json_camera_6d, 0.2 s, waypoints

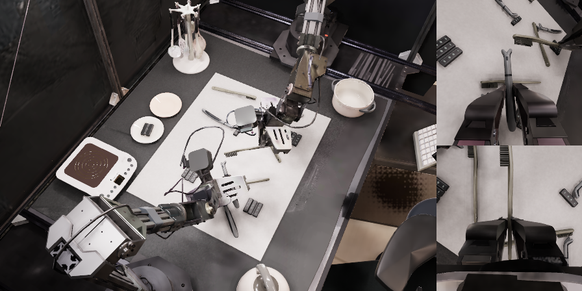R 114 -1 1075, -30 52 80, -19 -85 48, 3. L 24 95 1046, 29 -17 94, 89 -31 -33, 8. Camera 989, 0 -56 -83
{"right": {"position": [0.114, -0.001, 1.075], "rotation": [-0.934, 0.010, -0.357, -0.194, -0.855, 0.482], "gripper": 0.003}, "left": {"position": [0.024, 0.095, 1.046], "rotation": [-0.352, -0.934, -0.058, 0.890, -0.315, -0.329], "gripper": 0.008}}

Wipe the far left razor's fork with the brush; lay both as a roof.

{"right": {"position": [0.104, 0.007, 1.072], "rotation": [-0.936, -0.007, -0.353, -0.178, -0.854, 0.489], "gripper": 0.000}, "left": {"position": [0.023, 0.095, 1.046], "rotation": [-0.350, -0.935, -0.058, 0.891, -0.313, -0.329], "gripper": 0.000}}
